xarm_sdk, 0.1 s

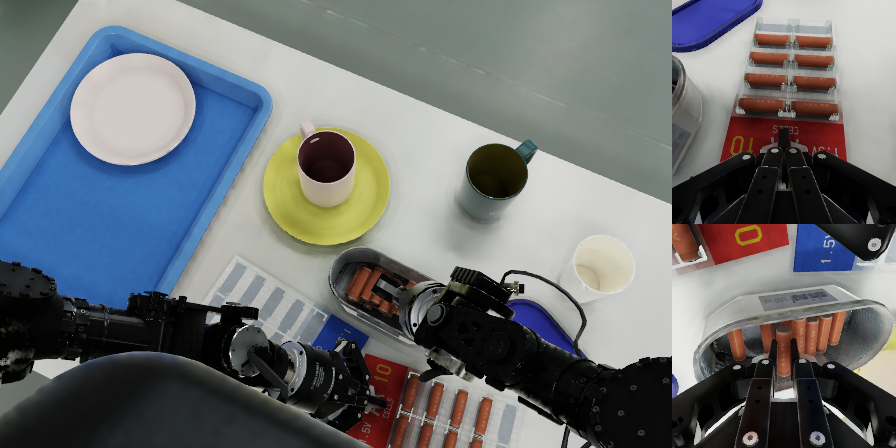R 352 -16 44, 24 27 -93, 5 96 29, 14. L 217 -32 17, 15 -69 -71, -98 -21 0, 0. Camera 112 -23 1000, 30 14 -95, 42 -91 0
right.set_servo_cartesian([351.7, -15.5, 44.1, 162.7, 12.5, 172.9])
right.set_gripper_position(130)
left.set_servo_cartesian([217.2, -31.5, 17.5, -179.7, -44.9, -78.4])
left.set_gripper_position(0)

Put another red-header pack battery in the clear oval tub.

right.set_servo_cartesian([351.4, -15.5, 45.8, 162.7, 12.5, 172.9])
right.set_gripper_position(249)
left.set_servo_cartesian([217.4, -31.5, 17.5, -179.7, -44.9, -78.4])
